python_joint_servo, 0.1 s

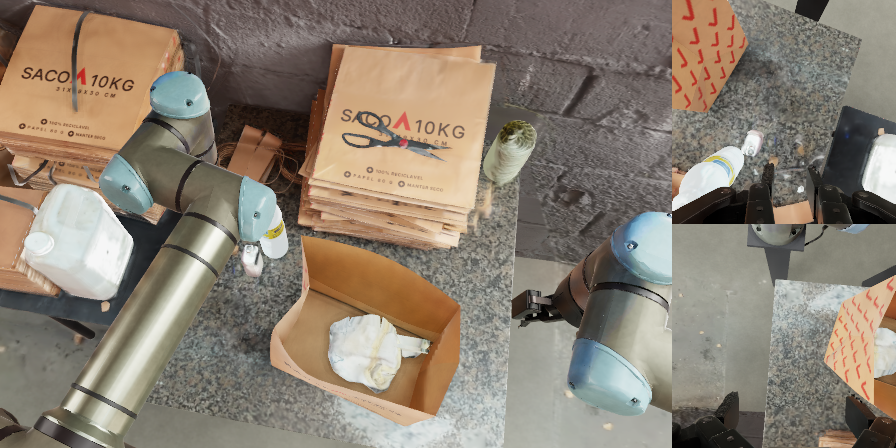R joints 76 -110 96 -76 -91 -17, 357 -256 406, 0 0 -100, -8 100 0, 87. L joints 76 -89 93 -87 -90 -31, 479 331 296, -13 4 -99, -30 95 8, 29. Camera 92 22 1254, 39 7 -92, 18 -98 0
right.servo_j([1.335, -1.920, 1.674, -1.335, -1.582, -0.298])
right.gripper.move(0.087)
left.servo_j([1.332, -1.555, 1.623, -1.513, -1.564, -0.536])
left.gripper.move(0.029)

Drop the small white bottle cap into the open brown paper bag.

left.servo_j([1.413, -1.477, 1.721, -1.733, -1.560, -0.437])
left.gripper.move(0.028)
